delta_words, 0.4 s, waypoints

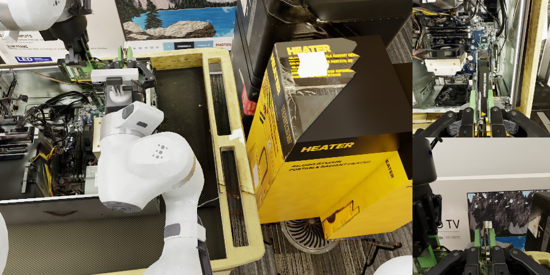R -177 647 512, -8 1 100, 100 2 8, 13. L -271 678 513, 1 100 -1, -8 2 100, 16. Camera 957, 0 90 43, 100 0 0

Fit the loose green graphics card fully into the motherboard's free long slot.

R right 2 down 1 near 27 tipaway 0 open 15 L down 2 near 1 tipaway 0 close 16
